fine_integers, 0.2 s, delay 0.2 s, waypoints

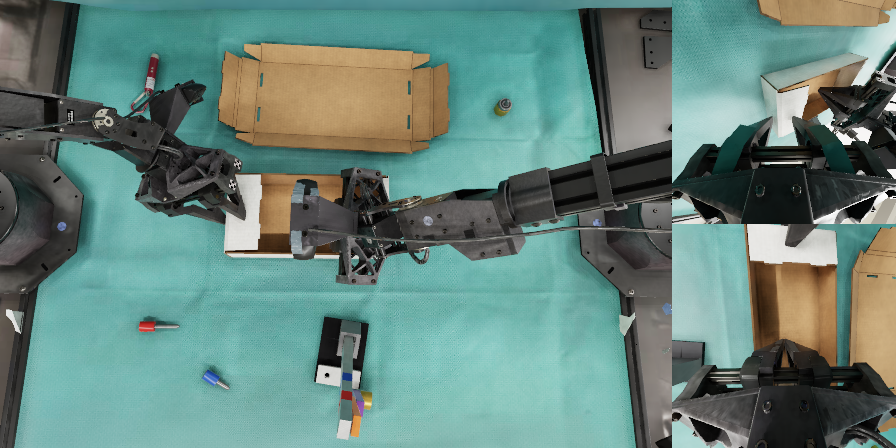R -3 0 17, 15 43 -89, 99 -4 14, 0. L 14 148 53, -26 -54 -80, 5 -83 55, 33. Camera -130 9 684, 20 -2 -98, 1 -100 2
-341,-33,1732,-20377,-20195,-6138,0,1382,14757,5326,25291,-407,-3557,3258

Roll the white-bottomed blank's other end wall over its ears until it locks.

-341,-1043,532,-20622,-20428,-5805,0,1585,14158,3926,28403,-462,-3690,3300
